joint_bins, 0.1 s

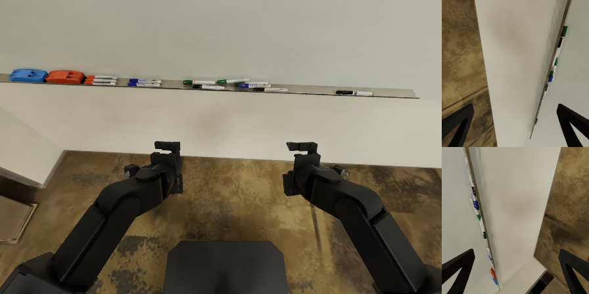R joints 8 20 16 -112 -128 -46 -22, 468 -171 106, 74 17 -65, -66 0 -75, 99. L joints -5 -22 -22 111 134 43 30, 469 153 104, 73 -17 -66, 67 0 74, 99. Torso joints 0. Base. Camera 218 26 622, 50 0 -87, 0 -100 0

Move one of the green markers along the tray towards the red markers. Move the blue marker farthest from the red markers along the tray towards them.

128 128 128 128 128 128 128 252 128 128 128 128 128 128 128 253 128 132 128 128
